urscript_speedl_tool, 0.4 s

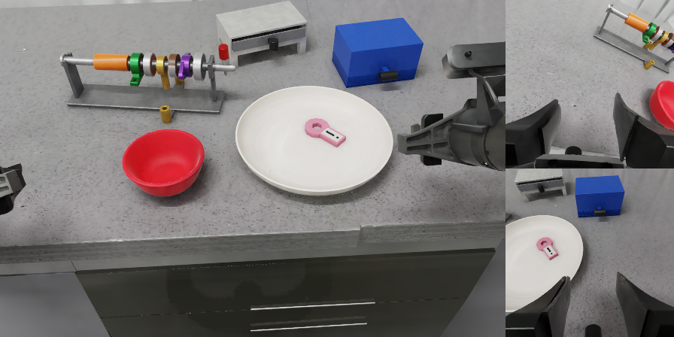R 214 375 420, -13 59 80, 99 2 15, 51. L -314 403 363, 7 59 81, 95 -28 12, 61. Camera 480, -2 72 69, 100 2 0

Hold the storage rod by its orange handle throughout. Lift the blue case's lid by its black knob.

speedl(in_tool([0.082, 0.017, 0.089, -0.01, -0.07, -0.03]), a=5) # right
rq_move(128) # right
speedl(in_tool([0.054, 0.049, 0.062, 0.02, -0.18, -0.46]), a=5) # left
rq_move(102) # left
